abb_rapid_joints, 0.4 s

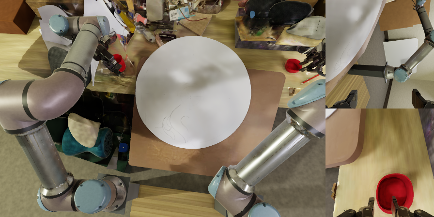R joints 52 -40 58 -99 -71 52, 735 -594 62, 8 34 -94, 100 -2 8, 31. L joints 97 -52 69 -46 -137 -112, 532 310 210, -50 -80 -33, -17 -28 94, 88. Camera 82 0 982, 35 11 -93, 13 -99 -7
T_ROB_R: MoveAbsJ [52.2,-40.4,58.0,-98.9,-70.8,52.2], vmax, fine, tool0;
T_ROB_R: g_MoveTo 30.5;
T_ROB_L: MoveAbsJ [97.2,-51.9,69.2,-46.5,-137.4,-111.7], vmax, fine, tool0;
T_ROB_L: g_MoveTo 87.6;

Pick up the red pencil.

T_ROB_R: MoveAbsJ [52.8,-42.7,60.9,-101.7,-78.8,39.2], vmax, fine, tool0;
T_ROB_R: g_MoveTo 30.2;
